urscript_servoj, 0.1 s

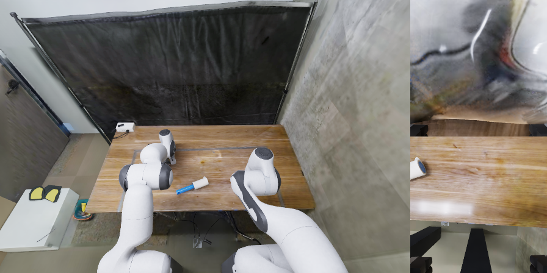R joints 1 -39 0 -159 0 121 42, 327 -245 316, 0 0 -100, 6 -100 0, 78. L joints -5 53 2 -87 -7 141 -57, 700 209 24, 2 -5 -100, 97 25 1, 78. Camera -52 6 1165, 64 -3 -77, -4 -100 2
servoj([0.0134, -0.6782, -0.0002, -2.7804, -0.0056, 2.1037, 0.7411]) # right
rq_move(0) # right
servoj([-0.0798, 0.9270, 0.0310, -1.5234, -0.1182, 2.4689, -1.0020]) # left
rq_move(0) # left

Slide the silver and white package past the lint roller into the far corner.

servoj([0.0917, -0.5618, 0.0045, -2.7740, -0.0030, 2.2141, 0.6091]) # right
servoj([-0.0458, 0.8964, 0.0675, -1.5830, -0.1009, 2.4740, -0.9566]) # left
